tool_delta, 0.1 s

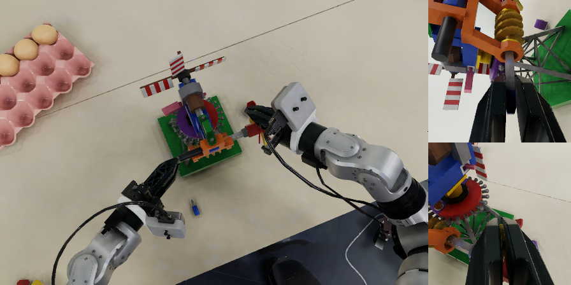R 64 687 252, -75 40 53, 61 11 78, 2. L -67 719 170, 60 13 79, 10 97 -23, 8. Camera 829, 0 96 28, 100 0 0

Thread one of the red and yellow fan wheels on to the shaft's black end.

R500494502502501501498 L499499500500500500492
